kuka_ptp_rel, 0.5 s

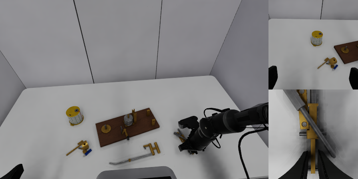R joints 9 100 -31 -2 19 -1, 247 -260 14, 15 3 -99, 22 -98 0, 12. L joints 0 0 -30 -4 62 2, 109 293 272, 88 -5 -47, -4 -100 2, 100. Camera -36 -13 635, 73 -4 -69, -7 -100 -1

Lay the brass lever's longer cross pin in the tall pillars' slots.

R: PTP_REL {A1 -0.21, A2 0.10, A3 -0.09, A4 0.73, A5 0.19, A6 -0.82}
R: GRIP(0.0)
